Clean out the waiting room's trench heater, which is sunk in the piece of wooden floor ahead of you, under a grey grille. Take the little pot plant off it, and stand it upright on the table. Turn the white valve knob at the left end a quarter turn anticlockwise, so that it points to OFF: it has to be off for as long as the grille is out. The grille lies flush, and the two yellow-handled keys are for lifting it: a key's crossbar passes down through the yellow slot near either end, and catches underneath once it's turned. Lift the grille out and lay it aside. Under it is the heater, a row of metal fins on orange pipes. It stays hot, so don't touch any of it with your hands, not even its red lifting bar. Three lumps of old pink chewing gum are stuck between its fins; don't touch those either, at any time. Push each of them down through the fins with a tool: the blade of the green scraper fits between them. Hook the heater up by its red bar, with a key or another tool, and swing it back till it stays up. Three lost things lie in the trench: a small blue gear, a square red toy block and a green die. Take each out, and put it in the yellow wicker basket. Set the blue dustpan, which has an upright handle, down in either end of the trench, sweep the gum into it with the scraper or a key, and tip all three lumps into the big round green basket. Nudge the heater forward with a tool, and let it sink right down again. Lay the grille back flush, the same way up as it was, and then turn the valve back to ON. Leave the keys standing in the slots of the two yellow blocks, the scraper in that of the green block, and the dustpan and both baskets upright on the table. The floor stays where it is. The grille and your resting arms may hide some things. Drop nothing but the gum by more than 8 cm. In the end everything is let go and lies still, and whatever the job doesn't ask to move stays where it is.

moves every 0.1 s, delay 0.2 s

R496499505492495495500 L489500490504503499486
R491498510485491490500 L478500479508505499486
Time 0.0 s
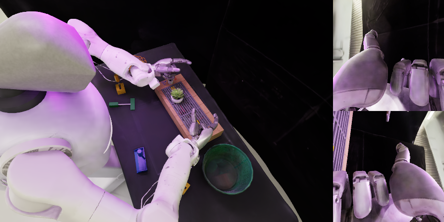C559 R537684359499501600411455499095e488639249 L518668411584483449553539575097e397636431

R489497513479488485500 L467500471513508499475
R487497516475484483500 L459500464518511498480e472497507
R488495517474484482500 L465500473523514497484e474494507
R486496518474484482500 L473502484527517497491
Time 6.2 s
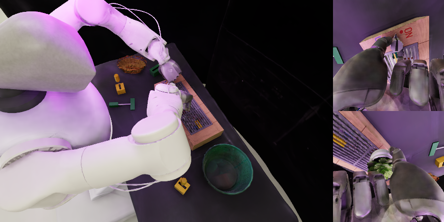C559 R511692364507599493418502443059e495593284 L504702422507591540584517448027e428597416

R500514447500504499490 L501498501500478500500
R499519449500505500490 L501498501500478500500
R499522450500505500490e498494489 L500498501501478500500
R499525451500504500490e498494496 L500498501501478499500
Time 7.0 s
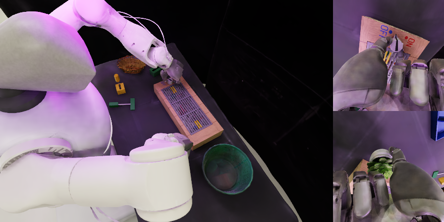C559 R510710320507599491412502453059e495590270 L504702423480592535598517513027e428598415

R500515492 L501498501501478500500
R500508498 L501499502501480500500
R499502499 L501499502500483500500
Re499496513 L501498501500491499500
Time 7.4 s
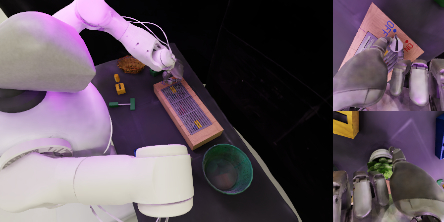C559 R510717313506599491411502455059e496592271 L504702423469591526588517544027e430600415

Re499496513 L501498501
L501498501
L501498501
L501499501
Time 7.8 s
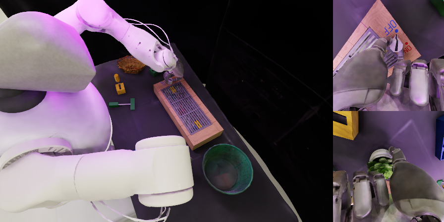C559 R510717313507599491411502455059e496592274 L504702423467591524585517551027e430601414

L501499501
L501498501
L501498501
R500500500500500500529 L501498501501500500517
R500500500500500500529 L501498501501500500517
R500500500500500500522 L500500501500500500508
hold
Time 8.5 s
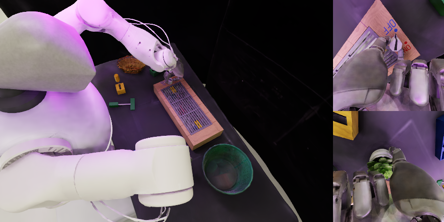C559 R510717313507599491411502455080e496592274 L504701424467591524585517551039e430601414

hold
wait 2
R500487500 L500485500
R500475500 L499470500
R502463499500499500500 L478467499498506498500
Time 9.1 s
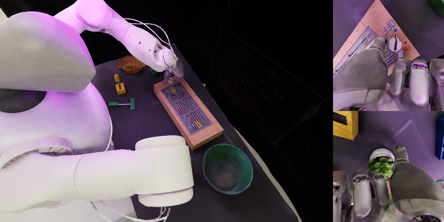C559 R509714313506599491411502455083e494588273 L504699424467591524585517551040e427598416

R501454498e478453498 L456470499496512496500
R504456487500486500486e473453496 L446475501495514495500
R507460476500473499486 L442480500494515494500e436471522
R507466471500472499481 L441481500494515494500e431478518
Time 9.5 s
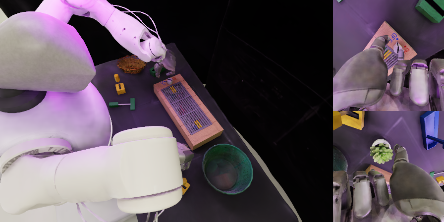C559 R510697310507599492416501445077e487574269 L488686423475594524592515535040e410586423

R507470470501470500487 L441481499494515494500
R507477470500469500485 L441484498494515494500
R507483470500470499490e492494490 L442487498494515494500
R506496475500475500500 L443496498494515493500
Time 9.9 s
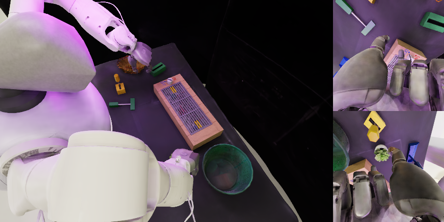C559 R512684297510599496451502413049e478564261 L460679422489597520599509510040e384576428

R505507480500480500500 L443505497493516493500
R502506490500490500500 L440508505497514495500e550443455
R500501498e499504485 L446509505497512496500e534473474
Re498503485 L470505503498507498500e515492491
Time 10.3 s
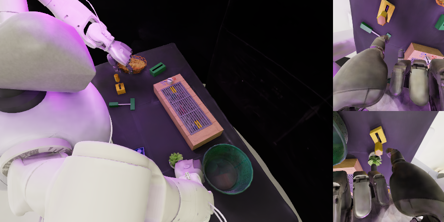C559 R514684289511599499478502402046e478565257 L439681420501599513599501489040e377566422

L494501500
hold
hold
R502513502 L501513503
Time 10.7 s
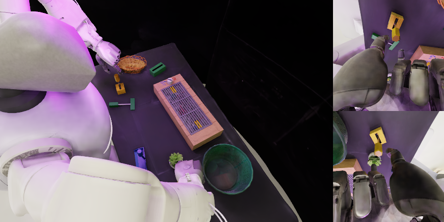C559 R514684289511599499478502402046e480567255 L432682421503599511599499483040e384562418

R504525505 L503525505
R503527503 L501527503e516521516
R501526500e512523486 L499526500e514520514
R500514500500500500460e505515484 L499515499500500500460
R500503500500501500460 L499504500500499500460
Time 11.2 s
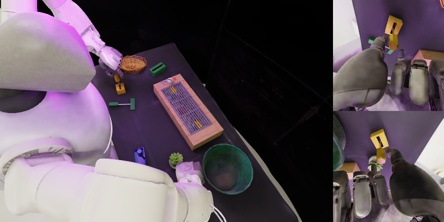C559 R515695290511599499479501402046e484572255 L432693422503599511599499483040e388568423

R501500500500501500484 L500500501500500500485
R501500500500500500484 L500500500500500500485
R500500500500500500484 L500500500500500500485
R500489500 L500489500
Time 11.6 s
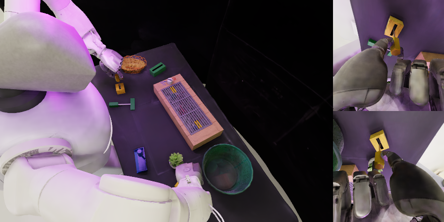C559 R515696290511599499478501402019e484574252 L432694422503599511599499483018e388569424

R500478500 L500477500
R501474500 L501474500
R501474500 L501474500
R501486500 L501485501e504487487
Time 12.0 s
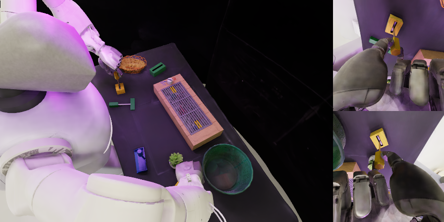C559 R515688290510599499478502403019e481571251 L432686422503599511599499483018e387565420

R501497500 L501496501e507496495
hold
hold
hold
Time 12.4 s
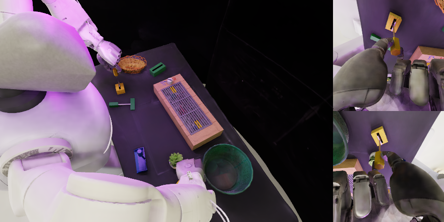C559 R515684290511599499478502402019e478567251 L432683422503599511599499483018e388560416

R504491514500502500490 L513498498500498500490
R509482527501505500490 L527495496
R513479542501507499490 L541492494500497500490
R517478554500508499490e501491528 L552490493500496499490
R518487559500509499490e507498534 L555491492500496499490e528501491
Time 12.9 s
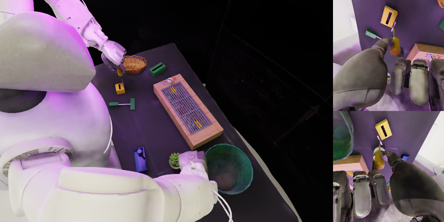C559 R519678302511599499471503404019e478565256 L444680421503599511599498487018e392561415

R518496561501510500490 L555492492500496500490e531502490
R518501561501510500490 L554493492501496500490
R518504561501509499490 L555494492500496499490
R518505561501510499490 L556497491500496499490
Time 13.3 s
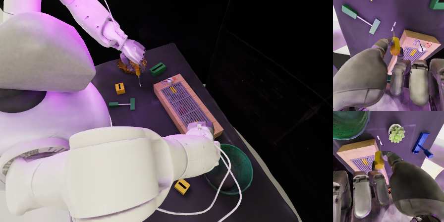C559 R528674328511599499456504410019e482567269 L469676417504599512600497494018e403563412

R518506561500510500490 L555499491500496500490
R514505550500507500490 L555501491500496500490
R510504539500506500490 L556502491500496499490
R506503520500504500490 L544501493500497500490
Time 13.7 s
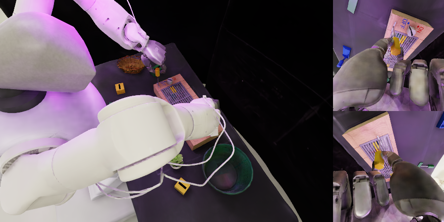C559 R535676353512599498444505417019e486574284 L494675414504599512600496501018e414568410

R501501504 L532501494500497500490
L516501497
L503501499
hold
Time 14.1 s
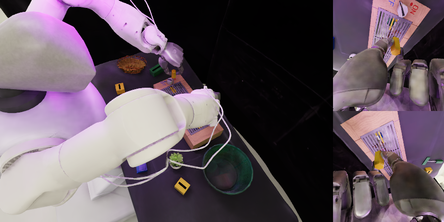C559 R537677358512599498442505419019e487577289 L508675412504599512600495505018e423574407

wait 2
R499505501 L499505499
R498510501500499499490 L499510498
R499512501 L499512499
R500512501 L500512500
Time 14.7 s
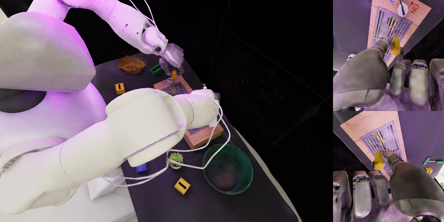C559 R536679359512599498442505419019e488578289 L508677411504599512600495505018e424575407

R500512501 L500513500
R500513501 L500513500
R500508500 L500507501
hold
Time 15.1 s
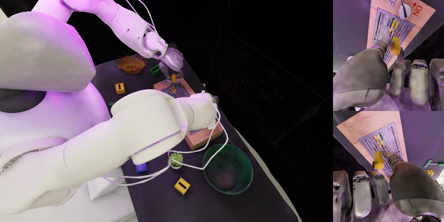C559 R536684359512599498442505419019e489581291 L508683411504599512600495505018e426578408

R500500501500492500490 L500500500500509501490
R500500501500483500490 L500500500500518501490
R500500500501476500490 L500500501500523500490
R500500499500472500490 L499501501500527500490
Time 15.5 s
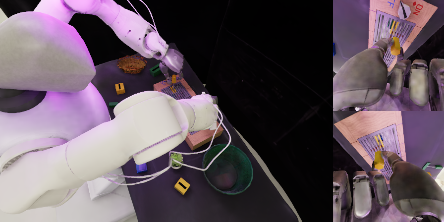C559 R536685359513599499453505412019e490583291 L508683411505599512600496491018e427581408

R500500499500476500490 L499501500500524500490
R500500500500480500490 L500501500500520500490
R500501500500490500490 L500500500500511500490
Re503504495
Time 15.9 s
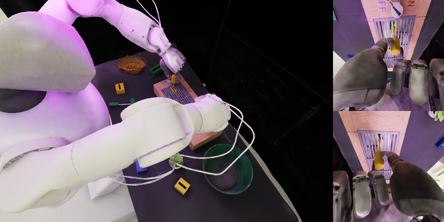C559 R536685359512599504489506401019e491587291 L508683410509599509590496456018e428584410

R500493501e502499492 L500493500
R500485500 L500485500
R500483500 L500483500e490492506
R500483500 L500483501e490493507
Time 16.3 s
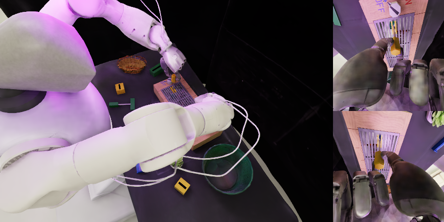C559 R536682359512599504490506401019e492587289 L508680410509599509589496454018e427584411

R500490500 L500490501
R500497500 L500497500
hold
hold
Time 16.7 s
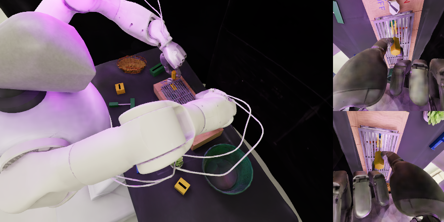C559 R536677359512599504490506401019e491584287 L508676411509599509589496454018e424581412

R489500494 L489500494
R478500488 L478500488
R469499483 L470499484
R462499479 L463499480
R462499479 L461498479
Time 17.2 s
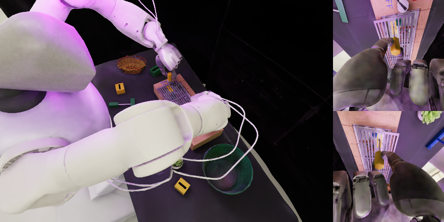C559 R527678354512599504490505401019e489578284 L499676406509599509589496454018e420576412

R462499479e490482479 L461498479
R462500479e491484479 L462500479
R462501479 L462502479e482486500
R475516487 L476516487e497501504
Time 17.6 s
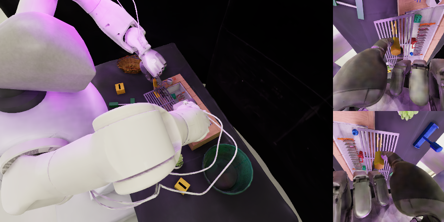C559 R510678344512599504490505401019e485571277 L481676396509599509589496454018e414568411

R489530494 L489530494
R494536497 L494536497
R498536499 L498536499
R499526500 L499526499
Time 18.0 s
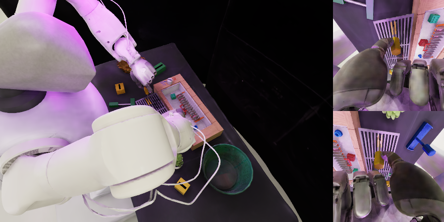C559 R502689340512599505490506401019e486572277 L474687392509599509589496454018e414570412

R499516500 L499517499
R500507501 L501508500
hold
hold
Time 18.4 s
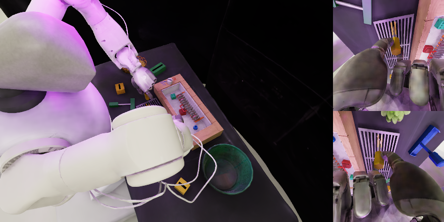C559 R502697340512599504490506401019e489578280 L474695392509599509589496454018e419576413

hold
R500500500500508500490 L500500500500491500490
R500500500500516500490 L500500500500482500490
R500500500500523500490 L500500500500476500490
R500500500500528500490 L500500500500472500490
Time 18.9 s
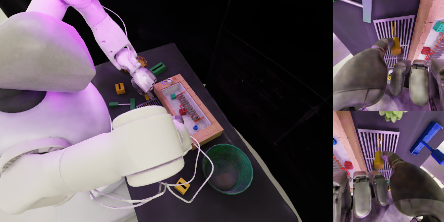C559 R502697340512599503478506403019e489578280 L474695392508599510594496467018e419576413

R500500500500524500490 L499500500500476500490
R499500500500519500490 L499500500500481500490
R499500500500510500490 L500500500500490500490
hold
